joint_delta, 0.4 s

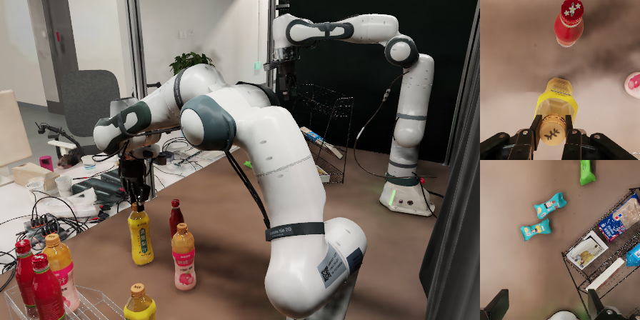R joints 9 -1 1 -93 -2 83 5, 499 -444 443, -17 -5 -98, 6 -100 4, 88. L joints -9 27 -6 -90 3 117 85, 662 365 207, -2 0 -100, -98 18 2, 31. Camera -169 1082 762, 49 -80 -35, -85 -53 0

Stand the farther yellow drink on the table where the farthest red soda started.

L499494502486501516488470
